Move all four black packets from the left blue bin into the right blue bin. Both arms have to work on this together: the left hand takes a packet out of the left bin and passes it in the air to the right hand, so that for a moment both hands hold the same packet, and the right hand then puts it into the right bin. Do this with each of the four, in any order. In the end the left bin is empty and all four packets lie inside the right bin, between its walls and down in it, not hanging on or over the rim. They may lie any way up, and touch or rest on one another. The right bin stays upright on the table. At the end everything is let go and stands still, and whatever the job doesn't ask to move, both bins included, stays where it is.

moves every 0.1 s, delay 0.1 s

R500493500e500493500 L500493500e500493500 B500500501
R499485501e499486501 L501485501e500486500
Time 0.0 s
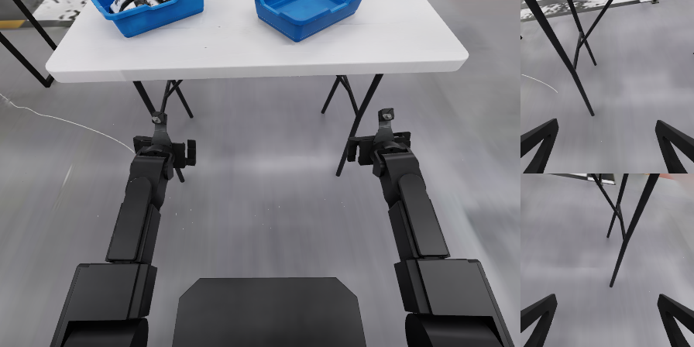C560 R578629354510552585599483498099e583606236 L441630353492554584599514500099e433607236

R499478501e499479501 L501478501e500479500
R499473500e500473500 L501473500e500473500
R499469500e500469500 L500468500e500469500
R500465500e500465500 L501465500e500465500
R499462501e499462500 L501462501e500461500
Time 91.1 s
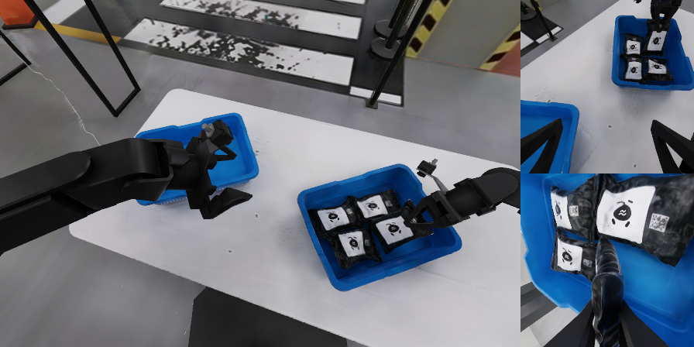C560 R585627297444582485578558525018e644540251 L493591308573562528535500406090e386557267

R503501498 L500498501
R502501499
R502501499
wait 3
R502499500500500499540
R503498500500500499540
R512479507501499502538
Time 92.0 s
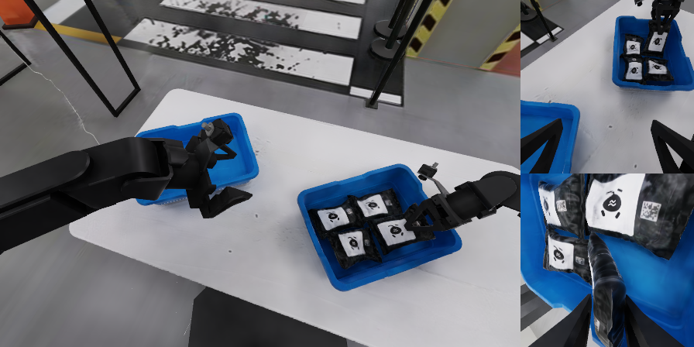C560 R588630295446583484580556523040e644539250 L493591309573562528535501406090e386556267

R525463514502499502518
R528449518503501500507
R519436523505502500500
R502453518506500501500
R490474511506497503500
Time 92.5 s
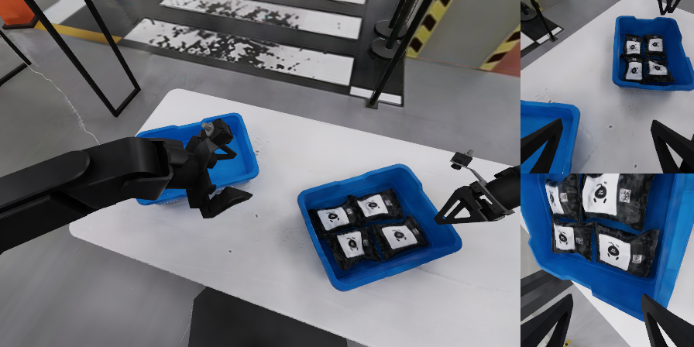C560 R600616296448583481581555519067e647530247 L493591309573562528535501406090e386556267

R486486507504497504500
R487487507504498503500
R487487507504498503500
R487487506503497503500
R492489507503498502500
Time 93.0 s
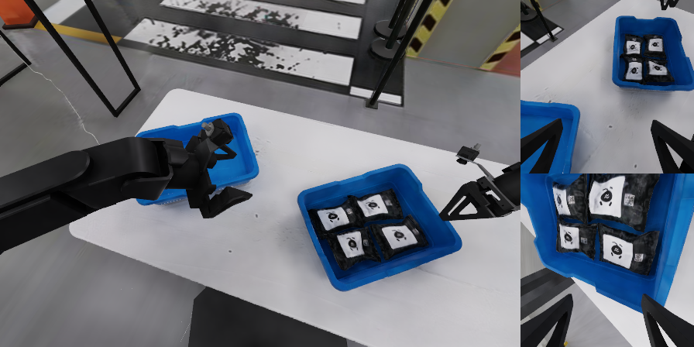C560 R599613296447583482580556522067e647527246 L493591309573562528535501406090e386556267

R495492506503499502500
R496495503
R498497501
R499497501
R499498501
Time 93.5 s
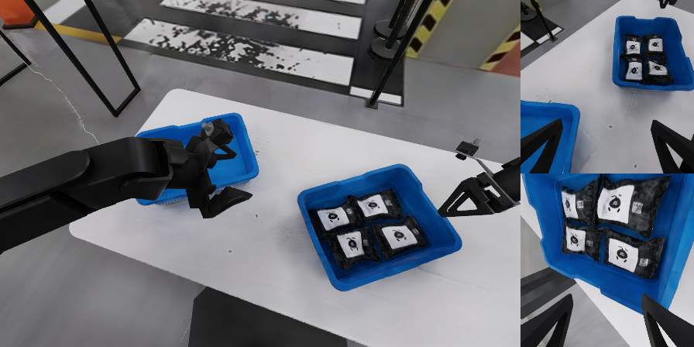C560 R597612298446583483579556524067e647527246 L493591309573562528535501406090e386556267

R500498501
hold
hold
hold
hold
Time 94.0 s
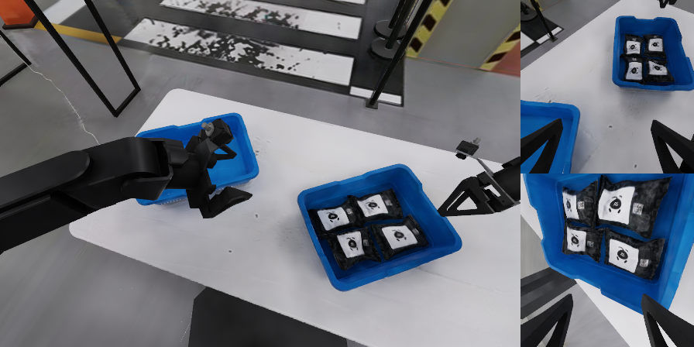C560 R597611298446582483579557524067e647527246 L493591309573562528535501406090e386556267

hold
hold
hold
hold
hold
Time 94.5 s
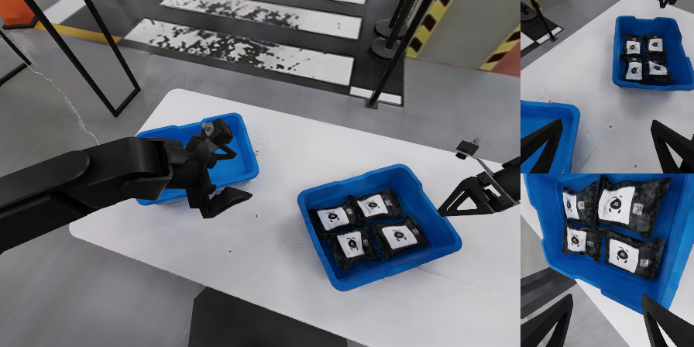C560 R597611298446582483579557524067e647527246 L493591309573562528535501406090e386556267

done
